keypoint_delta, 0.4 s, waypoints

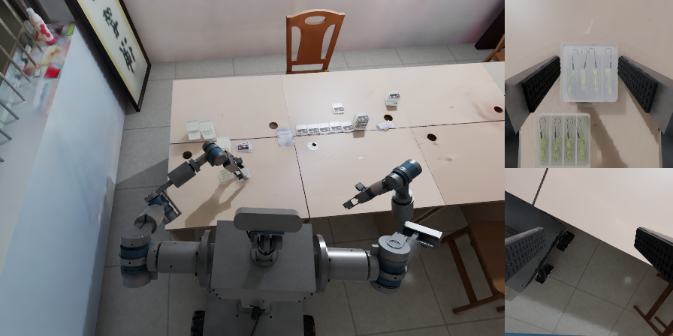R 467 1193 508, -3 97 22, 84 -9 53, 93. L -23 1363 733, 41 90 13, 32 0 -95, 65. Camera 1388, 1 87 49, 100 -2 0

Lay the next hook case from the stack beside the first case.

R498498502500500500500500500 L501506499497499506501499495
